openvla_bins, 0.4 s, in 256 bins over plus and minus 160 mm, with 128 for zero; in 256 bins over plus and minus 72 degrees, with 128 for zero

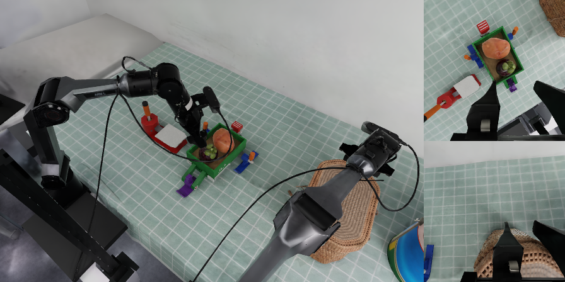R 445 69 835, 28 27 92, 78 50 -38, 50. L -39 -20 811, 26 53 81, 32 74 -59, 75. Camera 826, -1 -62 -79

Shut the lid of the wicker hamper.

126 133 126 127 128 129 127 128 128 128 128 128 128 193
